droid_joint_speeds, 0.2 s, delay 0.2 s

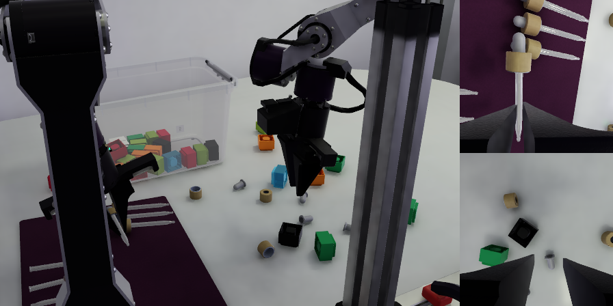R joints 36 101 66 -49 -5 -44, 257 -91 80, 1 13 -99, 98 -17 -1, 28. L joints -11 104 64 -46 14 -10, 305 185 54, 0 -24 -97, -4 -97 24, 5. Camera -355 355 518, 79 -42 -46, -47 -88 0

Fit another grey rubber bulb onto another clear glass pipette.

[0.04, 0.19, -0.06, 0.13, 0.14, -0.30, 0.69, -0.18, 0.09, 0.12, -0.04, -0.19, -0.85, 1.00]
